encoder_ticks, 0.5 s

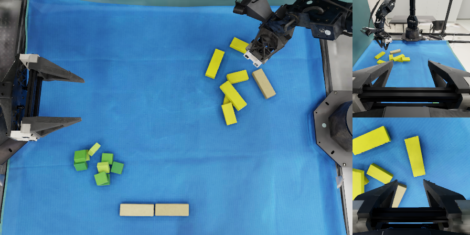R joints -41 0 40 1 42 -1, 206 -228 60, 8 11 -99, 77 -64 -1, 47. L joints 0 -54 70 -1 -11 0, 0 181 278, 0 -99 -10, -100 -1 1, 68. Camera -158 8 801, 23 -2 -97, 0 -100 2
1587,2049,2504,2061,2524,2032,47,2050,1435,2849,2034,1925,2050,68

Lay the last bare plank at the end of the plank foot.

1667,1973,2551,2046,2616,2304,48,2050,1435,2849,2034,1925,2050,68
